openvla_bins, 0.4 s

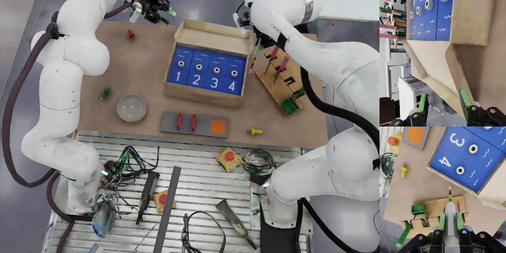R 246 -287 1027, -3 39 92, -39 -85 35, 19. L -86 -470 1275, 81 45 36, -54 38 75, 50. Camera 1162, 1 -37 -93

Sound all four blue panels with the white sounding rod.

198 189 172 126 171 230 0 128 128 128 128 128 128 152
